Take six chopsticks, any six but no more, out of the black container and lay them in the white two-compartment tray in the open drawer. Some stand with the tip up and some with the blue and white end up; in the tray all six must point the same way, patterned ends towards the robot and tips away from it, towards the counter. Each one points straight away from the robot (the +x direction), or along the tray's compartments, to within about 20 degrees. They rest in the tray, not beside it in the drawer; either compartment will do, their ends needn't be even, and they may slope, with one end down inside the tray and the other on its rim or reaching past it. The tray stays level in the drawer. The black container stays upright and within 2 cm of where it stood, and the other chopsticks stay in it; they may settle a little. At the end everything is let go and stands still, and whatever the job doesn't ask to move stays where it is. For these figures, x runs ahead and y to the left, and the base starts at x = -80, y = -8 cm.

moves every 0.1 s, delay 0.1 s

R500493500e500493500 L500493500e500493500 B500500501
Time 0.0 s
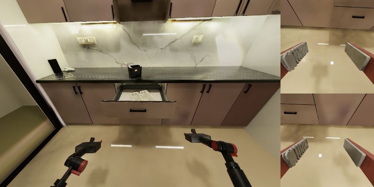C531 R602681375502568573600499498070e603639250 L402689365500565576600498501070e397642238 E500530

R499486499e499486499 L501487500e501486500
R498482500e499482499 L501482500e501482500
R499482500e500482500 L500482500e501482500
R499482500e500482499 L500483499e501482500
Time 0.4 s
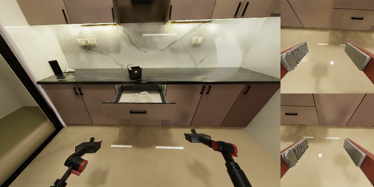C531 R601678376502568573600499498070e601637251 L400686368501565576600498500070e394640240 E500530

R499482499e499482499 L501483499e501482500
R499482499e499482499 L501482500e501482500
R499482500e500482499 L500482500e501482500
R499482500e500482500 L500483500e500482500
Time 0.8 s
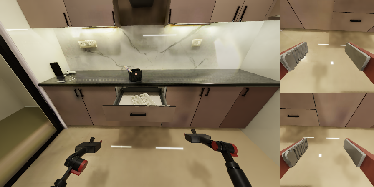C530 R603681381501568573600499499070e605640256 L403688370500565576600499501070e398642243 E500530

R499482499e500483499 L501483500e500482500
R499482500e499483499 L501482500e501482500
R499483500e499482500 L500482499e501482500
R499482500e500482499 L500483499e501482499
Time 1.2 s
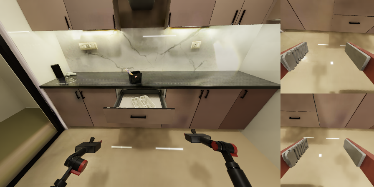C531 R603679375502568573600499498070e604638250 L403687366501565576600498501070e397641239 E500530

R500482499e500482499 L500483500e501482500
R500482499e500482499 L501482500e501482500
R499482500e500482499 L501482500e501482500
R499482500e499482500 L500483500e500482500
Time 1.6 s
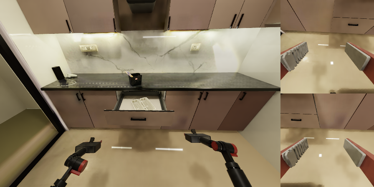C530 R606679377502568573600499498070e607638252 L406687367500565576600498501070e400640240 E500530

R499482499e499483499 L500483499e500482499
R499482499e500483499 L500482499e501482499
R499482500e500482500 L501482500e501482500
R499482500e499482500 L501483500e501482500
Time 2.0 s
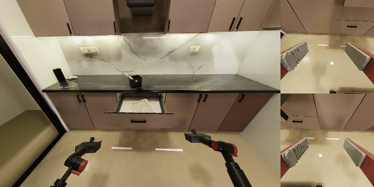C531 R601680378502568573600499498070e603639253 L401688369500565576600498501070e396642241 E500530

R499482500e499482500 L500483500e501482500
R499482500e500482500 L500482500e501482500
R499482500e500482499 L501482499e500482500
R500482499e500482499 L501483499e500482499
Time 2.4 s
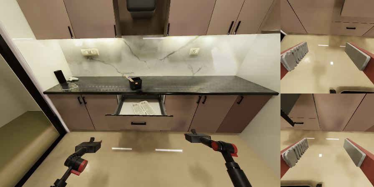C531 R606679375501568573600499499070e608638250 L406687364500565576600498501070e401640237 E500530

R499482499e499482499 L500483500e501482500
R499483500e499482500 L500482500e501482500
R499486500e500486500 L501486500e501486500
R499492499e500493499 L501493500e501493500
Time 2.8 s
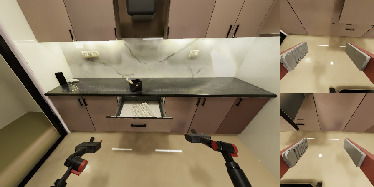C531 R601683373503569573600499497070e600642248 L400690367501565576600498499070e393645240 E500530

R499498499e499496499 Le501496500
Re499497499 Le501496499
Re499497499 Le501496499
Re499497499 Le501496499
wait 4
L499491499498498499500
L498482499495496497500
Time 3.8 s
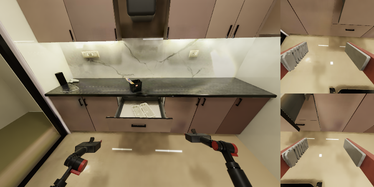C531 R601683373503568573600499497070e600642248 L400690367501565576600498500070e393645241 E500530

L498470500492493495500
L497462500490491494500
L496450500488488492500
L495443499485486491500
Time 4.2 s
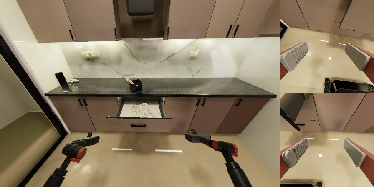C531 R601683373503568573600499497070e600642248 L399677366498575566599492512070e396643252 E500530

L496436500484486490500
L496434501484486490500
L496433501484485490500
L496434500484485490500
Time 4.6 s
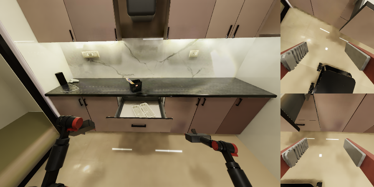C531 R601683373503568573600499497070e600642248 L397652365497590544592485537070e401632281 E500530

L496436500485486490500
L496439500486487491500
L497449500488489493500
L497457501491491494500
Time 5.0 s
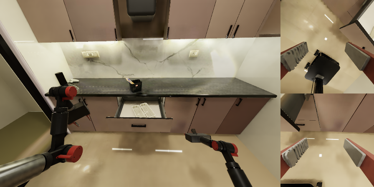C531 R601683373503568573600499497070e600642248 L395627364502598522580485558070e404609306 E500530

L498470500493493495500
L499478500495495497500
L499490500498498498500
L500496501
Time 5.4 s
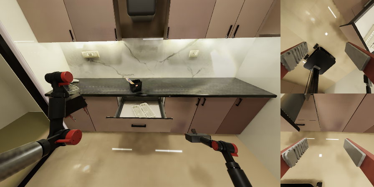C531 R601683373503568573600499497070e600642248 L394616364506599513573487566070e404596313 E500530

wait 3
B505499496
B510499491
B514499487
B518499486
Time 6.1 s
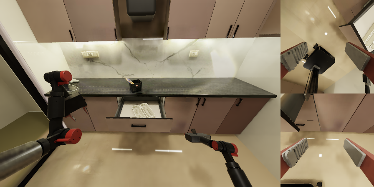C531 R601681376502568573600499498070e602641251 L394614365507599513573486567070e404593314 E500530

B518498485
B519498484
B519498484
B519498484
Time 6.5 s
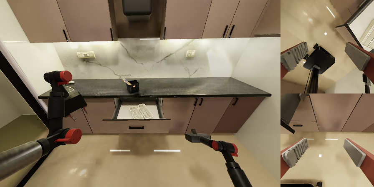C531 R601678379502568573600499499070e602638254 L394611367507599513572486568070e405590316 E500530

B519498484
B519498484
B519498484
B519498484
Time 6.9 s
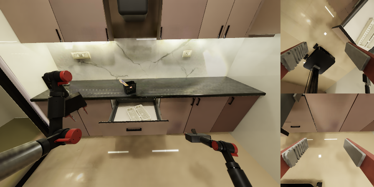C532 R603682374503568573600499496070e602641249 L397614366507599513574486566070e406594315 E500530

B519498484
B519498485
B519498485
B519498484
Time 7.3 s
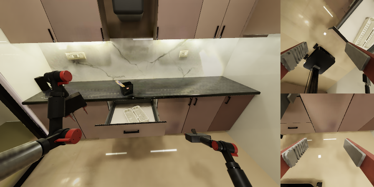C531 R601681376502568573600499498070e603640251 L395614364507599513572486568070e405593313 E500530

B519498484
B519498484
B518498484
B518498484
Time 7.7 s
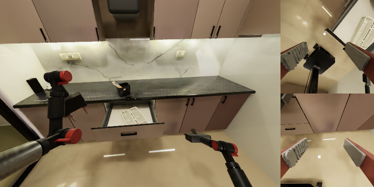C530 R604679379502568573600499498070e605639254 L397612367507599513572486568070e407592316 E500530

B518498484
B519498484
B519498484
B519498484
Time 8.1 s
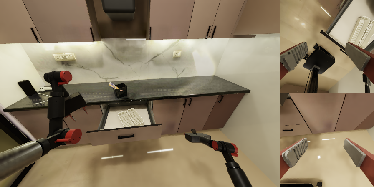C530 R605679379501568573600499499070e608638254 L399612365507599513572486568070e409591314 E500530

B519498484
B519498484
B519498484
B519498485
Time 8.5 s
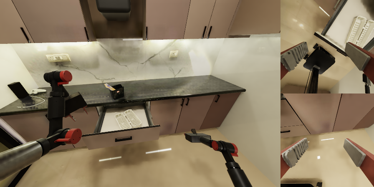C531 R606682375502568573600499498070e607642250 L399615363507599513572486568070e409594312 E500530

B519498485
B519498484
B519498484
B519498484
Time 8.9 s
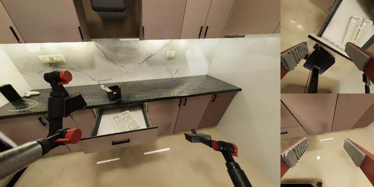C530 R606680381503568573600499497070e606640256 L399613371507599513573486567070e409593320 E500530

B519498484
B519498484
B519498484
B519498484
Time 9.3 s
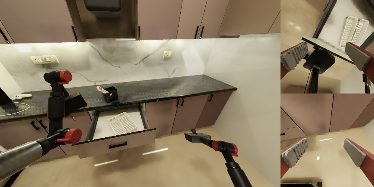C530 R603678378502568573600499498070e604638253 L396611367507599513572486568070e406591316 E500530

B519498484
B519498484
B519498484
B519498484
